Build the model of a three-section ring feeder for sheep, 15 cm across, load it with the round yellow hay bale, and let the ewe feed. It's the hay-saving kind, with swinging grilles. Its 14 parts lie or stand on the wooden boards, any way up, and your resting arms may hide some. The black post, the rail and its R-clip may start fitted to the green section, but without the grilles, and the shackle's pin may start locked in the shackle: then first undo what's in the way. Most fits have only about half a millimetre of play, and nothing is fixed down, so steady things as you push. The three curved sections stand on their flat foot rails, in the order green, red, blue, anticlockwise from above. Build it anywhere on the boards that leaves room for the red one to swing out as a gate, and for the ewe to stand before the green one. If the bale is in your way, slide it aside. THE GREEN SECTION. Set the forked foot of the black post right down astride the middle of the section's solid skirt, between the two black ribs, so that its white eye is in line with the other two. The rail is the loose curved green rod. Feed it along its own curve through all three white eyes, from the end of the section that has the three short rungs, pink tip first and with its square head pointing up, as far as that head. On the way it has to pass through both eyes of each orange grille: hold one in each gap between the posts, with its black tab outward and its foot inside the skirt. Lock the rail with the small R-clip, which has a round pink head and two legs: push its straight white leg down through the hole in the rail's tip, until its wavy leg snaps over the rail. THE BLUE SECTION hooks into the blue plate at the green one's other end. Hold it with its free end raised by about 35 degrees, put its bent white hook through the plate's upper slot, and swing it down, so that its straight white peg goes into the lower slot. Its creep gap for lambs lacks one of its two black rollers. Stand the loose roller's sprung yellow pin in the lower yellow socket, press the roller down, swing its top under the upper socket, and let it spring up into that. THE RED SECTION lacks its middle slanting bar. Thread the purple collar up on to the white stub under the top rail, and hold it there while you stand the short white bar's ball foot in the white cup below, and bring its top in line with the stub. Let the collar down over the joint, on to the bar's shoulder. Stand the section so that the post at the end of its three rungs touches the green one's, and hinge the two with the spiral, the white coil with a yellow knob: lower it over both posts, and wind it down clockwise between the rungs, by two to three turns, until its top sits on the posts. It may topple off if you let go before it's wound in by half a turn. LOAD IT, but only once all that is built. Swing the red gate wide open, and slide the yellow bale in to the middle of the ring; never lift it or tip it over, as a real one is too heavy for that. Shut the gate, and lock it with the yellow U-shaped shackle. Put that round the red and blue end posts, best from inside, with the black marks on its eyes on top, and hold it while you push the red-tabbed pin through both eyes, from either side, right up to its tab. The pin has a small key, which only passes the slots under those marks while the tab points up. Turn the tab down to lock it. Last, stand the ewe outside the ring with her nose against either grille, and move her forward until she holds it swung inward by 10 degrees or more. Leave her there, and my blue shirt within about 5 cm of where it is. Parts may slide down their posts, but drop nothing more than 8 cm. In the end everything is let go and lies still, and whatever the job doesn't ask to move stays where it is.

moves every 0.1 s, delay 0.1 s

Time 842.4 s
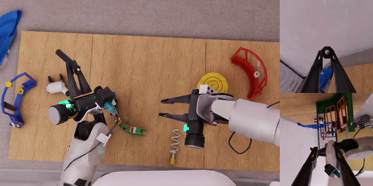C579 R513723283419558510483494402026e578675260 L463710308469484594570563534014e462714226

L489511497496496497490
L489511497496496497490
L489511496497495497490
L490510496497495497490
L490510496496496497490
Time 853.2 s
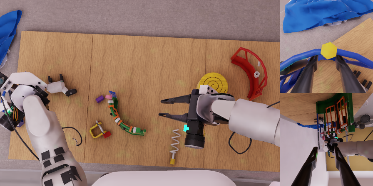C579 R513723283419558510483494402027e578675260 L421740301444571542558498581027e461709240

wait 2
L503496497
L506492495
L508490494
L507491495
L504496497
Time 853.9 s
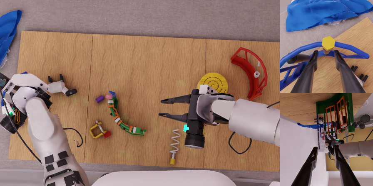C579 R513723283419558510483494402027e578675260 L423737299444571542558498581027e463710239

hold
hold
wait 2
L503496498499501499492
L506491495499503499492
L507489494499504500500
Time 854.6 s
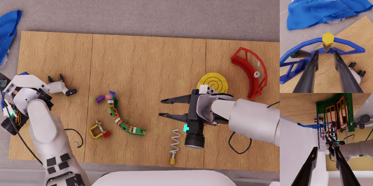C579 R513723283419558510483494402027e578675260 L425735298445572542559498581022e463711237

L507490493498504500500
L507489494498503499500
L505493496
L500495497497508499500
L497496497493515497500
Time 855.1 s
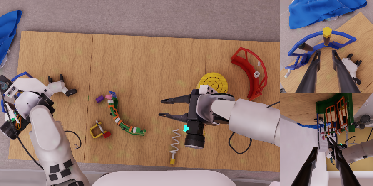C579 R513723283419558510483494402027e578675260 L428731295449574543565500576020e463712234

L494496497492517497500
L493497497493516498500
L492497497493516498500
L492498497492516497500
L492497498492516497500
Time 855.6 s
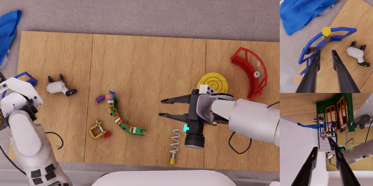C579 R513723283419558510483494402027e578675260 L426730293468583545585505552020e455711233

L493497499493515497500
L495497499496509499500
L495498499496508499500e485494499
L495498499495511498500e482492500
L494498498495510498500
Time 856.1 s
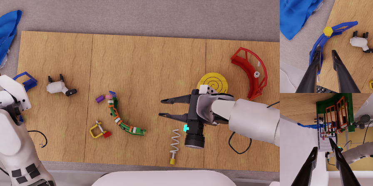C579 R513723283419558510483494402027e578675260 L424729293481589542595505531020e448708234

L496498499496509498500
L496498499496509499500
L496497499496508499500
L496497500497507498500e483490498
L496498499497507499500
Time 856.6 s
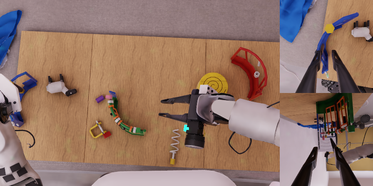C579 R513723283419558510483494402027e578675260 L422728292491593536599503515020e442705235

L496498499497507499500
L497498500497507499500
L496498499497507499500
L497498499497506499500e487489499
L497498499497506499500e487488499
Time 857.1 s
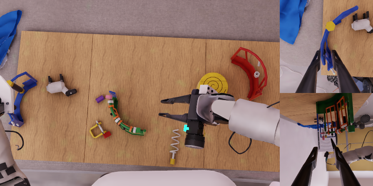C579 R513723283419558510483494402027e578675260 L421728291498595532600501502020e436701235

L496498500497507499500
L496498500497507499500
L497498499497507499500
L498498499498506499500e489488500
L498498500e490490499
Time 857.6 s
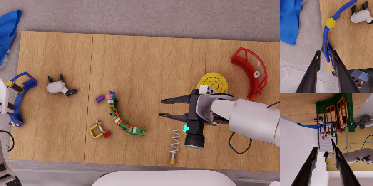C579 R513723283419558510483494402027e578675260 L420727290504596526599499489020e433697235

L497499500
hold
hold
L500499502e499498501
L501498503501501500500e495493500
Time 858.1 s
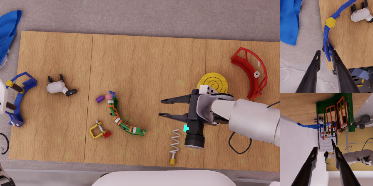C579 R513723283419558510483494402027e578675260 L419727290505597525599499487020e430694235

L501498503e490488498
L499499500e489485497
L497501498e490487497
L497501498e494491498
L498501499e497496499
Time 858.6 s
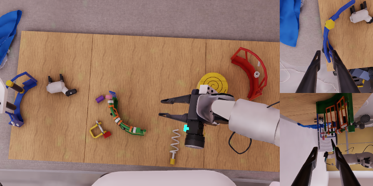C579 R513723283419558510483494402027e578675260 L419727291505596526599499486020e426689234

hold
hold
hold
hold
L500505501499499500500
L500511503
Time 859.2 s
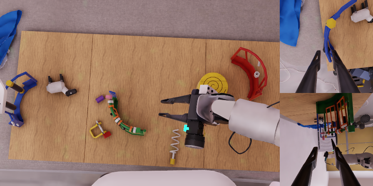C579 R513723283419558510483494402027e578675260 L419728291504597526599499487020e426688234

L502513503
L501508502
L501506502
L501507502
L501505501500501501480
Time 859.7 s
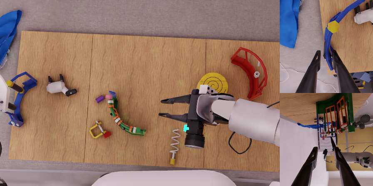C579 R513723283419558510483494402027e578675260 L419732292504597525599499488020e428690236

L501502501500501501480
L501500501500500500493
L501500500500500500495e498496500
L501500500500500500495
L500500500500500500495
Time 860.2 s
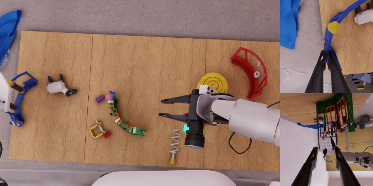C579 R513723283419558510483494402027e578675260 L419733292504597525599499487006e428689236

L500494500
L500488500
L499489500
L500489500
L500487500
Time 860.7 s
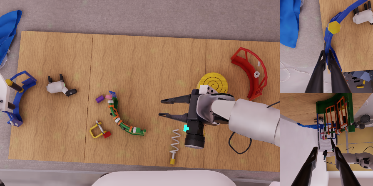C579 R513723283419558510483494402027e578675260 L419729292504597525599499487006e427688236

L500485501
L500486501
L500492501e494489499
L500497500e495491499
hold
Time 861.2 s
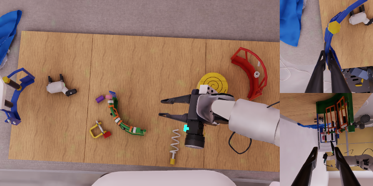C579 R513723283419558510483494402027e578675260 L419724292504597526599499487006e425685235

hold
hold
hold
hold
hold
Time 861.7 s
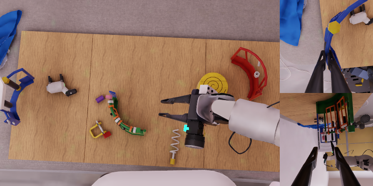C579 R513723283419558510483494402027e578675260 L419724292504597525599499488006e425684235

hold
L503498505502502501495e501500502
L511493518507508506495e503499508
L523486534514515511495e507497515
L535476545519520514495e509495521
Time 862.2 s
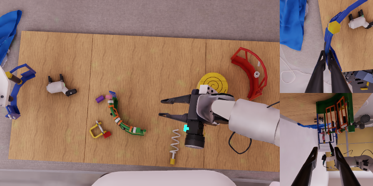C579 R513723283419558510483494402027e578675260 L422722297500595532598507480006e425684237

L544467549523523516495e511492524
L549461547525525517495e512489524
L549460539524524516495e512488521
L542464528520520513495e510489516
L528477516512513508495e506492510
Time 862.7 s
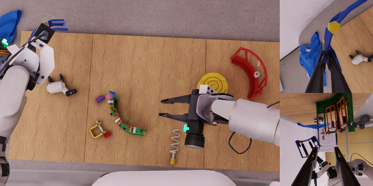C579 R513723283419558510483494402027e578675260 L444705320496573568576547455006e430679248

L511491506504505503495e503496504
L502498501
hold
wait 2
L513509499500505501495e503505501
L547531493500517500495e511518503
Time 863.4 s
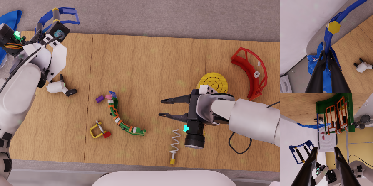C579 R513723283419558510483494402027e578675260 L449701322499568573569554452006e433679250

L585554478499529498495e519532502
L604559460499535494495e525539499
L597546452500532490495e524537494
L565527462500521491495e517525494
L527510482500508495495e507510497
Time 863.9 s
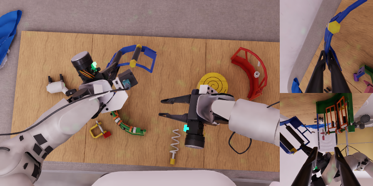C579 R513723283419558510483494402027e578675260 L491723308539565565543550425006e441692250

L505502496
hold
hold
hold
L499501500
L498501499
